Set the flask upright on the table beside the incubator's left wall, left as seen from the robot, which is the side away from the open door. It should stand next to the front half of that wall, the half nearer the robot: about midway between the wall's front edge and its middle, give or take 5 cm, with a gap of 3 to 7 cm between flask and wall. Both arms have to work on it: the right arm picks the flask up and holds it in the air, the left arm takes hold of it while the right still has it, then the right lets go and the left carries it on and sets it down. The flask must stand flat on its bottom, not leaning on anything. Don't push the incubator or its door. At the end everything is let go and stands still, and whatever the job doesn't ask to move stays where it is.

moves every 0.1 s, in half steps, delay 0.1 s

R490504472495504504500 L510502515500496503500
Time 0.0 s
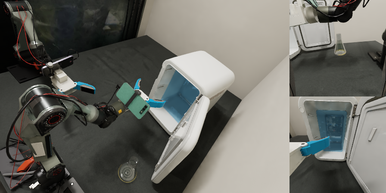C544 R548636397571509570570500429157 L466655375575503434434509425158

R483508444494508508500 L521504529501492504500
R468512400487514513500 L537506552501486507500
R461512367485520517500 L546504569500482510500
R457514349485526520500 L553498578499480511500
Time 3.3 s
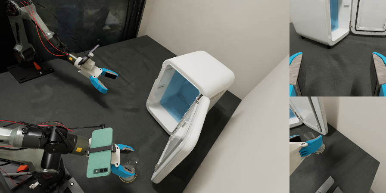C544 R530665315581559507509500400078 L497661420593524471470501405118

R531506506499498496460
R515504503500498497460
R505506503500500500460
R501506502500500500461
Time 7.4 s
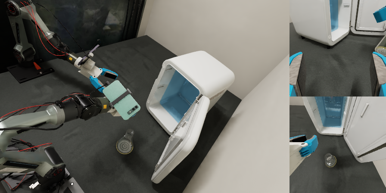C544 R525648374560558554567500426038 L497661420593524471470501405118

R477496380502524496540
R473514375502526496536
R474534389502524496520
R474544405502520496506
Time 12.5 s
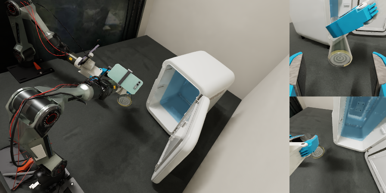C544 R520654416544556570585500447039 L497661420593524471470501405118

R500472510506498495490
R500472510506498495490
R500474510506500498490
R501476507
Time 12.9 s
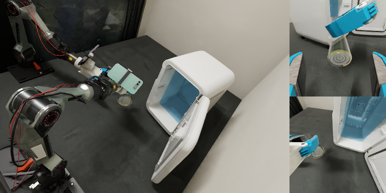C544 R520653417545555571585499447039 L497661420593524471470501405118

R501482504
R501490502
R500494500
R500494500
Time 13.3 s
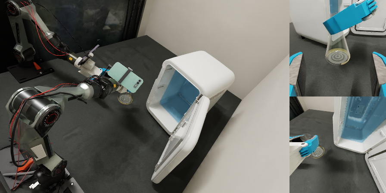C544 R520651418545554572585500447039 L497661420593524471470501405118

R500496500
hold
hold
hold
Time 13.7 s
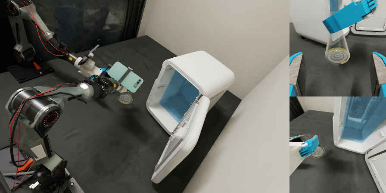C544 R520650418545553572585500447039 L497661420593524471470501405118

hold
L535504489
L568506478
L606510465497500500493
L625512457497500500493
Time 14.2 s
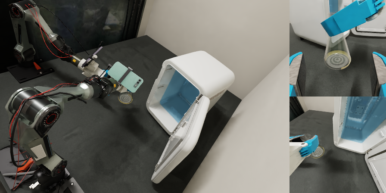C544 R520650418545553572585500447039 L504661418593524471470501405117

L611512462498500501487
L588510469498500501490
L555506479498500501487
L534504488498500501491
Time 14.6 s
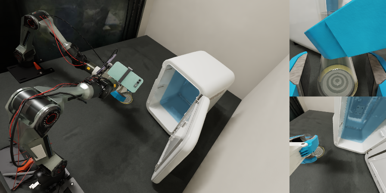C544 R520650418545553572585500447039 L522664412593524471470501405100

L515502493498500501460
L506500495498500501460
L500498497498500501460
L499498496498500501460
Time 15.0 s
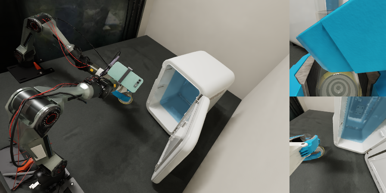C544 R520651418545553572585500447039 L525665412593524471470501405069

L499498496498500501460
L499498496498500501460
L499498496
L499498496
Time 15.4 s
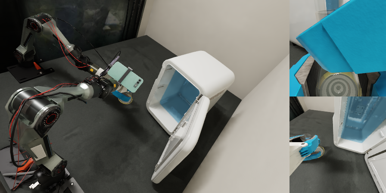C544 R520651418545553572585500447039 L525665412593524471470501405069

L499498496
L499498496
R500500500500500500523 L499496496
R500500500502500499523 L499496496
